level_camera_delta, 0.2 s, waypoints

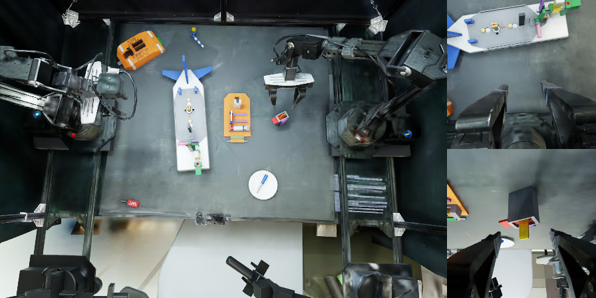R 204 877 306, 1 85 -52, 100 1 4, 57. L -273 705 248, 47 88 -1, -4 1 -100, 39. Camera 963, 0 98 18, 100 0 0

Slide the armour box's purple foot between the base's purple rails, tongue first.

R487514505499464498501 L500500500500500500501
